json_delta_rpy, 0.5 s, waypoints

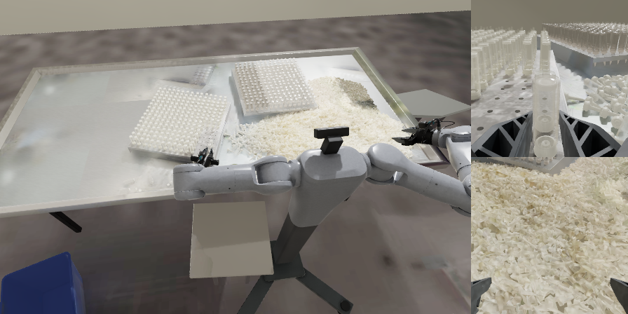R 255 -508 202, 71 38 -59, 48 -88 1, 82. L 376 409 82, 94 -32 -15, -32 -95 1, 18. Camera -447 395 1103, 59 -9 -80, -13 -99 1

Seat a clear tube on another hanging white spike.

{"left": {"position": {"x": 1.2, "y": -0.2, "z": -7.6}, "grip": 0.05}}
